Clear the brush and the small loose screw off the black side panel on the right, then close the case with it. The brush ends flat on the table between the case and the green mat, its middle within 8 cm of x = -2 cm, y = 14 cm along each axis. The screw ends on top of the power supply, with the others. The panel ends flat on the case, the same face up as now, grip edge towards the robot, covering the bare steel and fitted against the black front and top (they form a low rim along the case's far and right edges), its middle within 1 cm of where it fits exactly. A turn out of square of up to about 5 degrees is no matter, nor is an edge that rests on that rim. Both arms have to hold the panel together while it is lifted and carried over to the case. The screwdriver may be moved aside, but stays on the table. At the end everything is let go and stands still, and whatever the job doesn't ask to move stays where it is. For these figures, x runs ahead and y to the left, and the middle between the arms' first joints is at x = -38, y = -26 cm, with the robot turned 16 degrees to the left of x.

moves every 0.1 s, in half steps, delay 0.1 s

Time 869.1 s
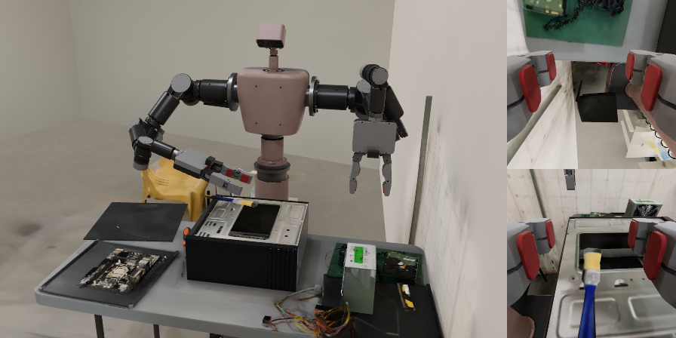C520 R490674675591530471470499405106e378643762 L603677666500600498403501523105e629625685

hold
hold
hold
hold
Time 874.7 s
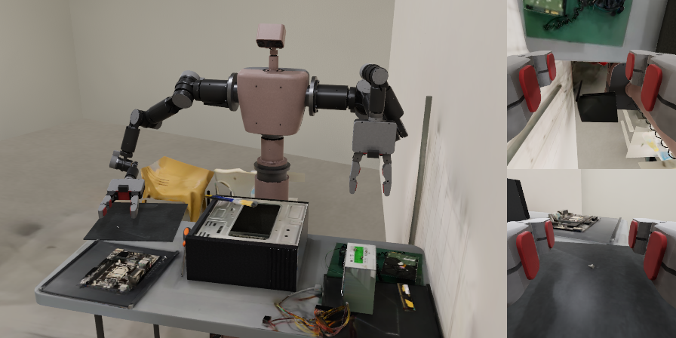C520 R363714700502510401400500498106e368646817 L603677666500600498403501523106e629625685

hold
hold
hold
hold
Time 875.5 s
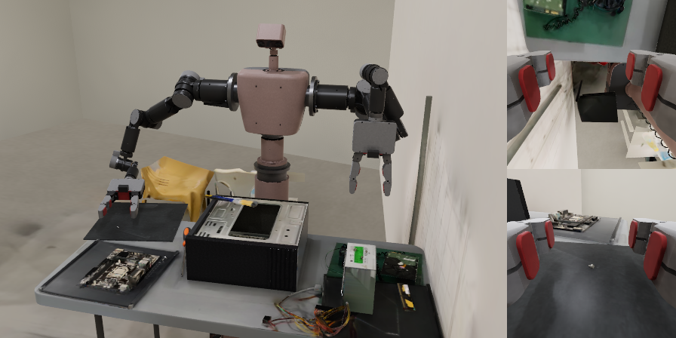C520 R363714700502510401400500498106e368646817 L603677666500600498403501523105e629625685

hold
hold
hold
hold
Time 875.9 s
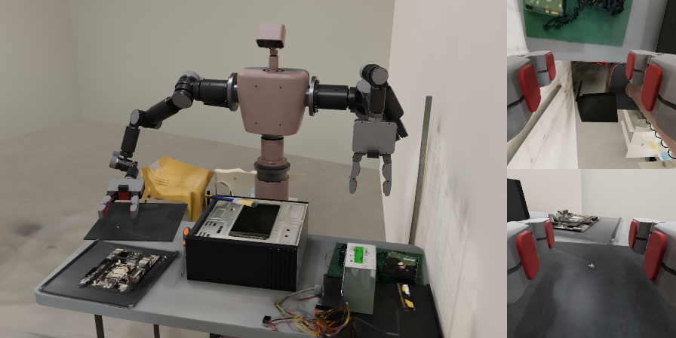C520 R363714700502510401400500498106e368646817 L603677666500600498403501523105e629625685

hold
hold
hold
hold
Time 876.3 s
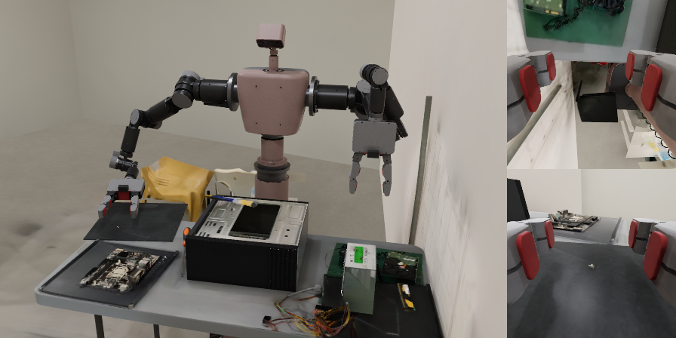C520 R363714700502510401400500498106e368646817 L603677666500600498403501523104e629625685

hold
hold
hold
hold
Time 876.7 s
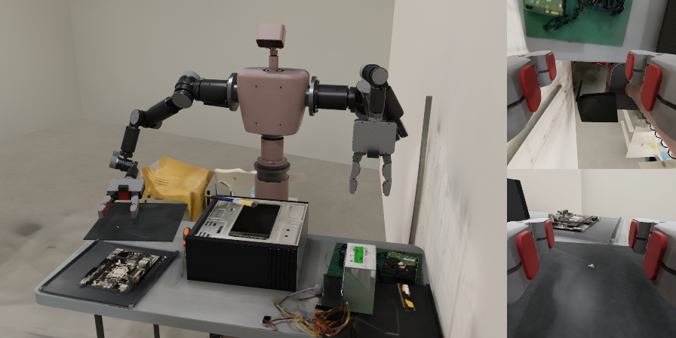C520 R363714700502510401400500498106e368646817 L603677666500600498403501523104e629625685

hold
hold
hold
hold
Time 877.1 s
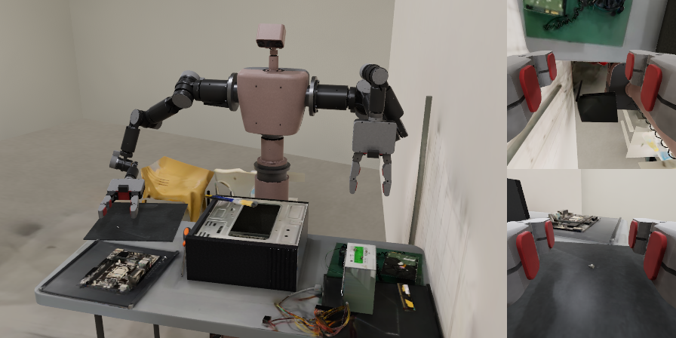C520 R363714700502510401400500498106e368646817 L603677666500600498403501523105e629625685

hold
hold
hold
hold
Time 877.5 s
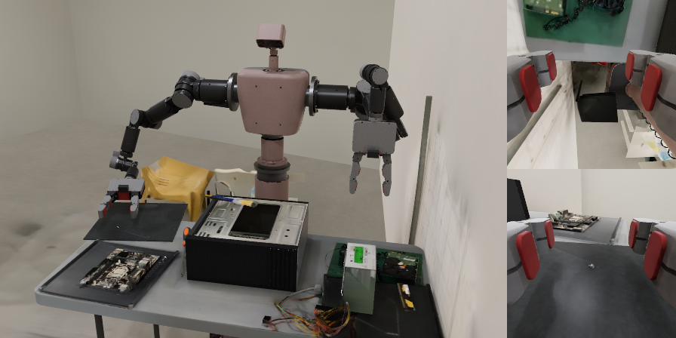C520 R363714700502510401400500498106e368646817 L603677666500600498403501523105e629625685

L496502499e500500500
L485506492499498502500e500504500
L473510482496496507500e501508502
L460516475494496510500e502510501
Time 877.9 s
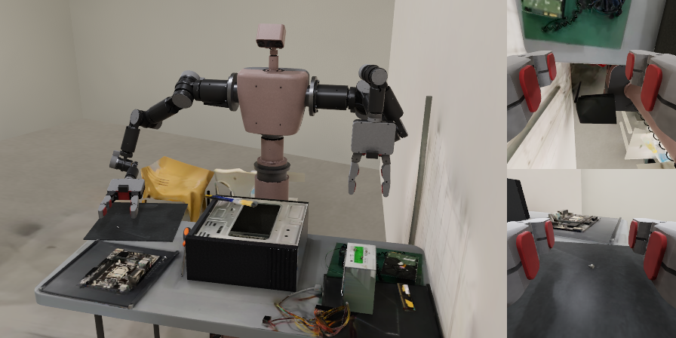C520 R363714700502510401400500498106e368646817 L600678664498600496402498521106e629626685

L447520464492496510500e501512502
L440522454489494513500e501514502
L435522441485494514500e501518504
L429522430483496515500e501518504
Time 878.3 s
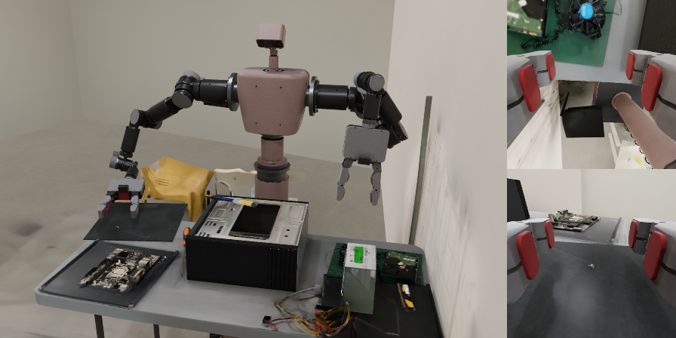C520 R363714700502510401400500498106e368646817 L586683653487598487402490518106e629629685

L425520421479498516500e502520506
L424514411475498515500e502524506
L423508405471502514500e500524506
L423502405468506513500e502526508
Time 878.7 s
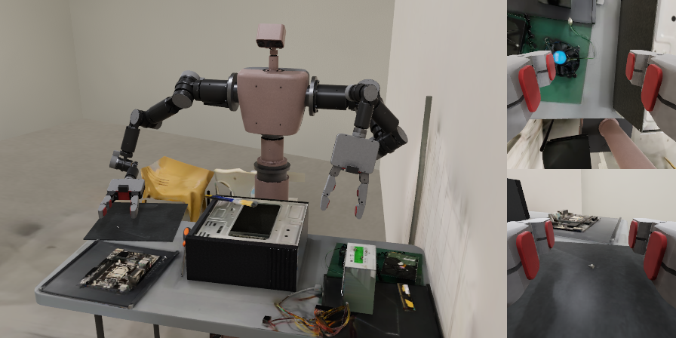C520 R363714700502510401400500498106e368646817 L569685633475592469404481520105e630634687

L421492407466508513500e503526510
L420482412464512512500e503528510
L417476421463516510500e501528512
L410468435461520510500e501528512
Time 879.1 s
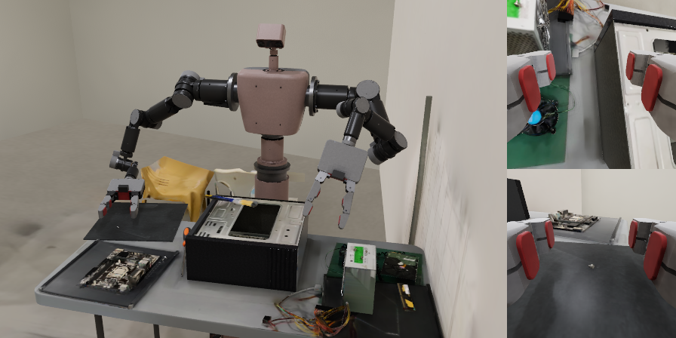C520 R363714700502510401400500498106e368646817 L550681613463576447409479535105e630640689

L409462454461522508500e504528514
L406458473462524506500e503524512
L407456492464526505500e501524512
L407456508464528505500e504524514
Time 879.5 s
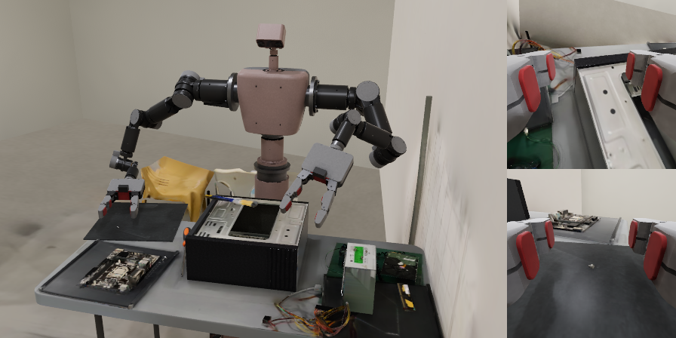C520 R363714700502510401400500498106e368646817 L529671605448556436418487556105e630645692

L411460524468526504500e504522514
L418464534472526503500e501518512
L424466541474524505500e503516512
L437474542478520504500e503514510
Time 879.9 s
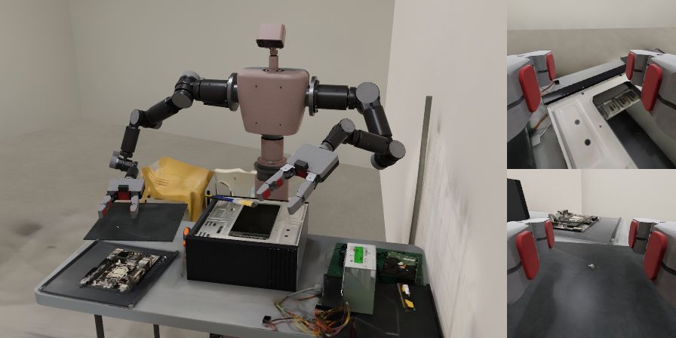C520 R363714700502510401400500498106e368646817 L512662611435540436429498571105e631649694

L451482540484518502500e502512508
L465486532490514501500e502508506
L482494517494506502500e501504502
L493498506e501502502
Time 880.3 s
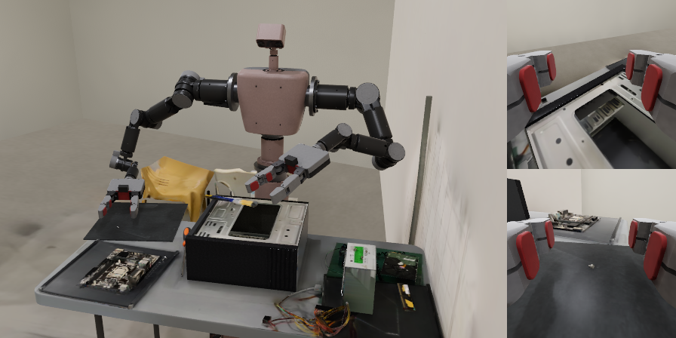C520 R363714700502510401400500498106e368646817 L502657618426531440438505579104e631651695

hold
hold
hold
hold
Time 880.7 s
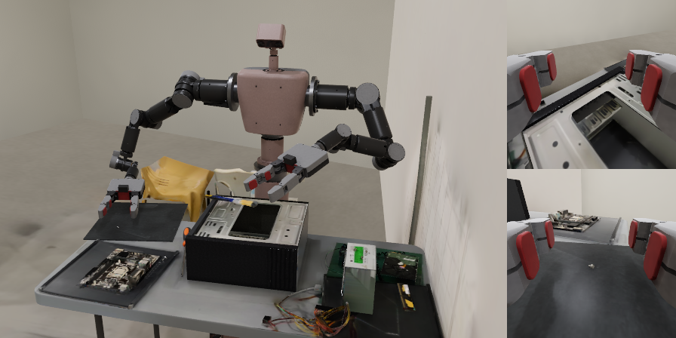C520 R363714700502510401400500498106e368646817 L502657619426531440439506579104e631651696

hold
hold
hold
L499498498e501496498
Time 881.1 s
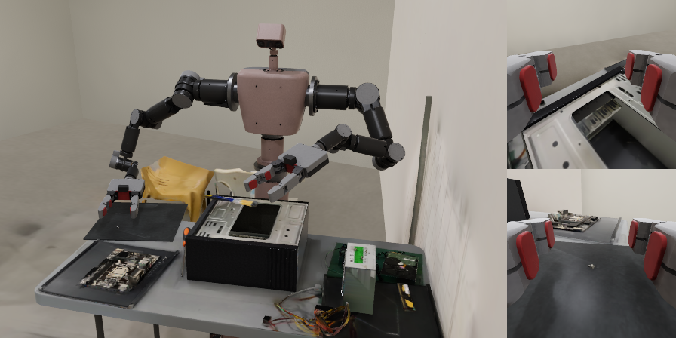C520 R363714700502510401400500498106e368646817 L502657619426531440439505579105e631651696

L495492497498502501500e501496498
L486484495495504503500e499498498
L479476491493504506500e499496496
L475472490492506508500e497494495
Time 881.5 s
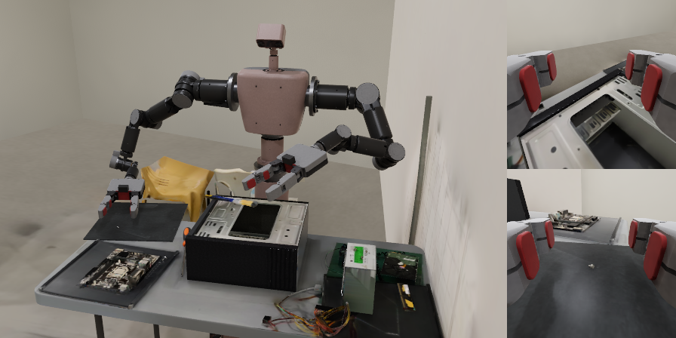C520 R363714700502510401400500498106e368646817 L500655617424528441440506580106e631651695

L471468493490508509500e497494497
L468466496489508507500e495494495
L465466499488510507500e494492493
L460466506488514509500e496492493
